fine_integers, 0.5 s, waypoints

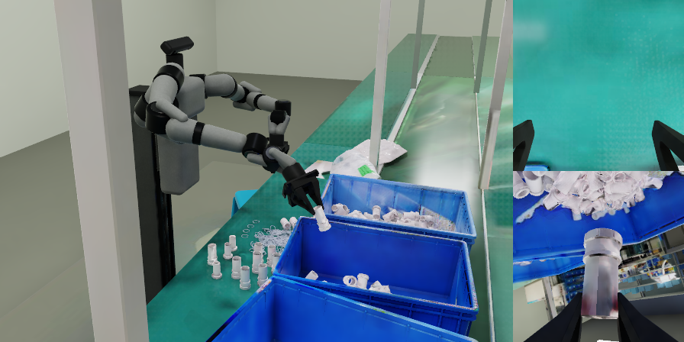R 611 -443 267, 67 -47 -57, 70 66 26, 24. L 309 176 140, 1 -1 -100, -1 100 -1, 89. Camera 894 -1727 848, -31 89 -34, 94 33 0
61074,-44258,26700,9954,19470,-1654,2431,30907,17557,14031,-192,31324,-106,8891

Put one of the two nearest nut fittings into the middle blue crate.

65663,-47457,23318,11326,18373,-1778,1322,30907,17557,14032,-192,31324,-106,8890
